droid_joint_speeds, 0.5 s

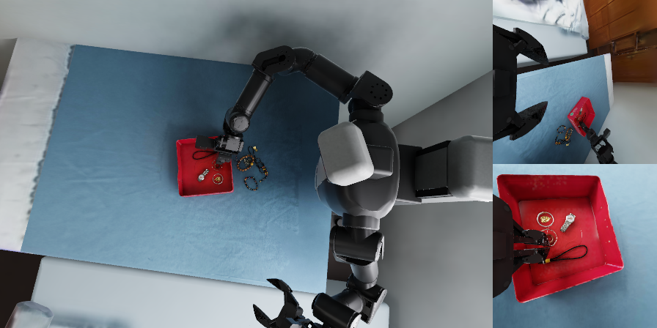R joints -96 -28 113 -93 -153 15 -53, 508 -43 33, 29 10 -95, 2 -100 -9, 3. L joints 25 27 71 -151 -4 78 -95, 267 445 233, 74 -32 -60, -38 -93 3, 92. Camera 348 179 1253, 2 -18 -98, -99 -13 0

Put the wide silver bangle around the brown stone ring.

[0.02, 0.01, 0.01, 0.00, 0.02, -0.03, 0.01, 0.81, 0.00, 0.00, 0.00, 0.00, 0.00, 0.00, 0.00, 0.00]
